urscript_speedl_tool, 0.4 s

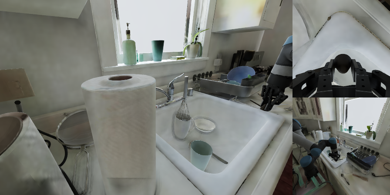R 583 266 518, -2 100 8, -28 7 -96, 28. Camera 521, -1 38 93, 100 2 0

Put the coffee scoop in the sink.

speedl(in_tool([-0.045, 0.026, 0.023, -0.01, 0.00, -0.02]), a=5)
rq_move(254)
